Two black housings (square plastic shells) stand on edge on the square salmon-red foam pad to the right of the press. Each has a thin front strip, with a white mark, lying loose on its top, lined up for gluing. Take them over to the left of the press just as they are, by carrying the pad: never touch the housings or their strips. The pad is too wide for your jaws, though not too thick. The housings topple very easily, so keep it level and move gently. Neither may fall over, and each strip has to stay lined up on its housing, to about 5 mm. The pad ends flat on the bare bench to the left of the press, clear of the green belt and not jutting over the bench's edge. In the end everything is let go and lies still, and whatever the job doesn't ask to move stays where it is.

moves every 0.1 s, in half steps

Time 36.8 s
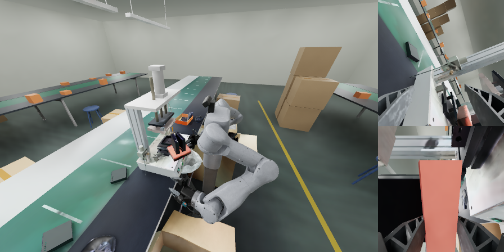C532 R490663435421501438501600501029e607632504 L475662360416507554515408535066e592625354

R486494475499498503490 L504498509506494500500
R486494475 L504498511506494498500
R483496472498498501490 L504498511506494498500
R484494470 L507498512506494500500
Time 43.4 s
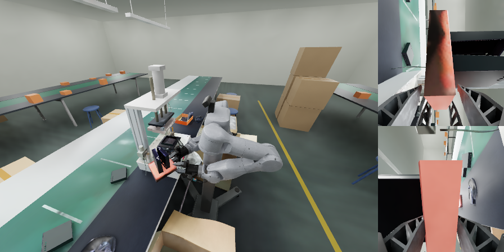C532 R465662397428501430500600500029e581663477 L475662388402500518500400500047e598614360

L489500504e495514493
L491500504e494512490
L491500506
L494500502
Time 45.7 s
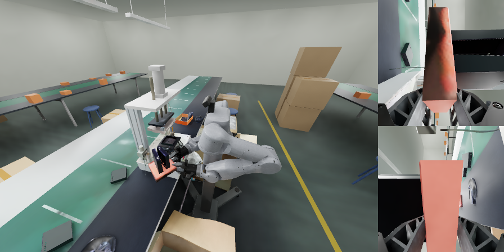C532 R465662397428500430500600500034e581663477 L473662389402500518500400500029e597616359

R500500500500500500538
R500504500500500500527
R500506500502500499508 L498496501
R500506500 L498496501
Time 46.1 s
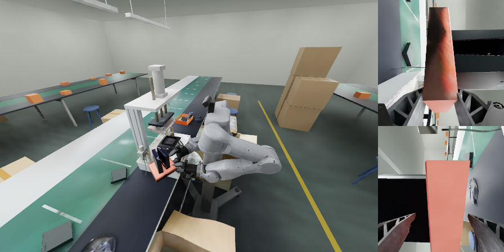C532 R465662397428500430500600500066e581663477 L474663389402501518499400500029e597616359

L500496500
L500496500
hold
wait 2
R501500504 L496500495
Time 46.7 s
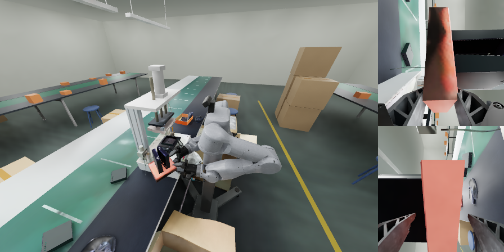C532 R465662397428500430500600500066e581663477 L473662388402500517500400500029e597616358

R503500503 L493500492500502500490
R507502506 L486500486500504500490
R508502510 L482500481500506500490
R506502510 L484500483498506501490
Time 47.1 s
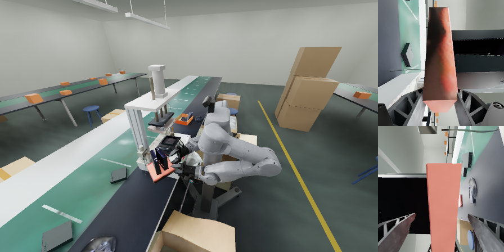C532 R466662397429500430500600501066e582662478 L471662385402501520499400500029e596618356

R506502510 L486500482498508501490
R509502512 L485502478500510500490
R511502513 L482504477498510501490
R508502510 L488504486498506501490
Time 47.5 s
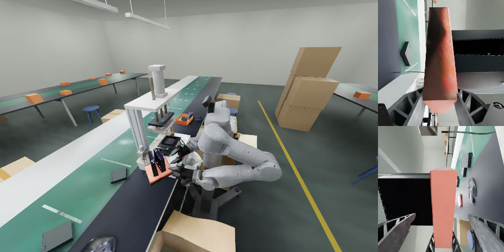C532 R468662399429500430500600501066e584661479 L468663382403500526500400500029e594619351

R509500512 L493508483498510501490
R512498514 L496512478500516500490
R516498517 L493512473498518501490
R509500512 L493508481498512501490
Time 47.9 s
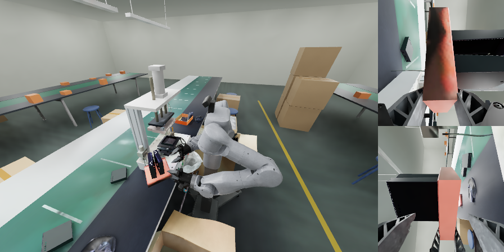C532 R470661401429500430500600500066e586660481 L467664378406500535500400500029e591621344

R509498512 L497510482498514501490
R511494513 L501514480500518500490e483508474
R512494514 L500518474497522499490e479510470
R509496512 L499514477498514501490
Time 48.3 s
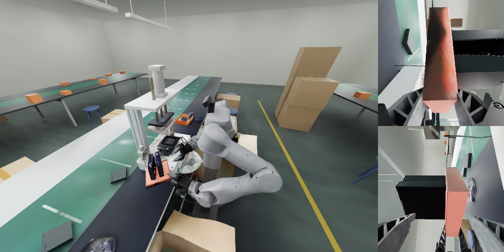C532 R472660403429500430500600500066e588658483 L468667374412500547500400500029e588622339

R508494510 L499514477498514501490
R509490512 L502516478500520500490
R510488513 L500518474498522501490
R508492510 L500514478500516500490
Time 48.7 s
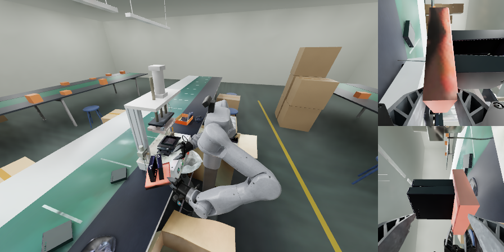C532 R474658405429500430500600500066e590657485 L468670371419500558500400500029e582623331

R507490508 L500514478499516498490
R507486508 L501516476500520500490e470512473
R508484510 L500518472498522501490e465516471
R506488509 L497514475498514501490
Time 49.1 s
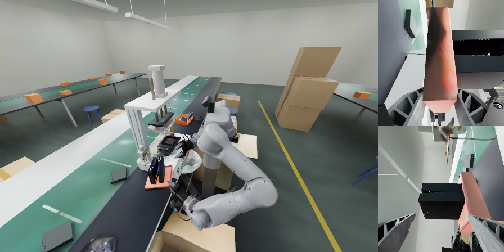C532 R475655406429500430500600500066e592656486 L469673367428500569500400500029e576625326

R505488507 L496516480498512501490
R505486507 L500522483500514500490
R505484507 L501526480500516500490
R505486507 L499524481500516500490
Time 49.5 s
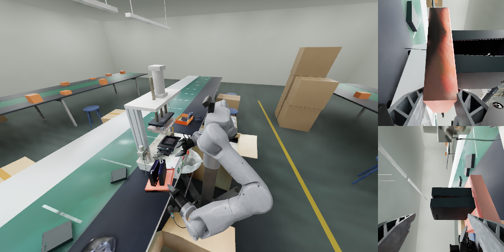C532 R476652407428500430500600500066e592655486 L470677364435500576500400500029e570627321

R505488507 L496524484499512498490
R504490505 L497528488499508498490
R504492505 L498530490500506500490
R502492506 L498530490500506500490e463508483
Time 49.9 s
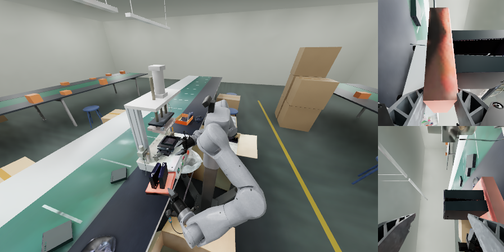C532 R477649408429500430500600500066e593655487 L471682362441500580500400500029e564629318

R502492506 L496528491500508500490e460506481
R501494504 L497518493
R501496504 L496518495
R501498504 L498524494500502500490
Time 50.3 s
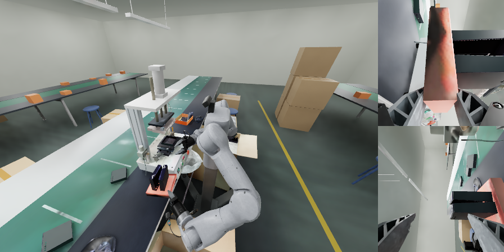C532 R477648408428500430500600500066e593654487 L471687361444500583499400500029e559630316

R501496504 L498530494498504501490
R501496504 L493530494
R501496504 L493528494500502500490
R503496503 L495528493500504500490
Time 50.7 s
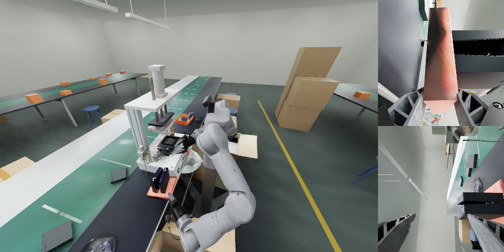C532 R477647408429500430500600500066e594654487 L471693361446500584499400500029e554634316

R501498504 L496520495
R501498504 L496520495
L496524495500502500490
R501498502 L496530495
